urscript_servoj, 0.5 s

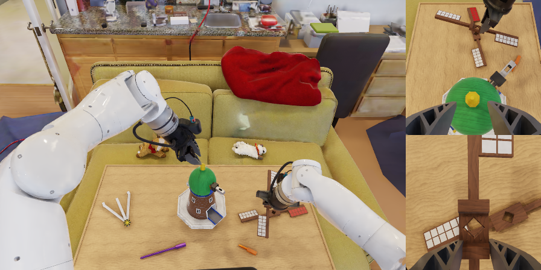R joints -41 -30 31 -95 133 41 -58, 500 -266 122, 35 10 -93, -20 -96 -17, 26. L joints -29 -76 49 -54 -84 11 -69, 541 -4 349, -2 -53 -85, -100 3 0, 29. Camera -36 18 979, 73 -5 -68, -5 -100 2
servoj([-0.7114, -0.5150, 0.5356, -1.6654, 2.3287, 0.7072, -1.0135]) # right
rq_move(180) # right
servoj([-0.5125, -1.3297, 0.8555, -0.9429, -1.4742, 0.1854, -1.2115]) # left
rq_move(170) # left

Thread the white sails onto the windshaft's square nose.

servoj([-0.9164, -0.2141, 0.5971, -2.0249, 2.1468, 0.3964, -0.5638]) # right
rq_move(255) # right
rq_move(169) # left
